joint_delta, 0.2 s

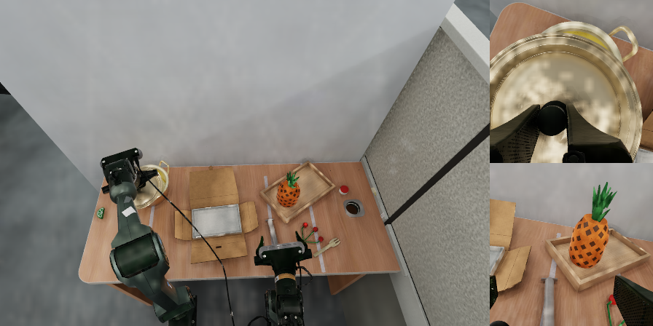R joints -2 5 1 -3 21 -8, 178 -156 134, 93 0 -36, 6 -98 16, 100. L joints 23 94 -76 -1 54 1, 359 314 176, 36 16 -92, 39 -92 -1, 22. Camera -122 -37 1001, 56 -2 -83, -3 -100 0

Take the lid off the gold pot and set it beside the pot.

L531421582482498534484
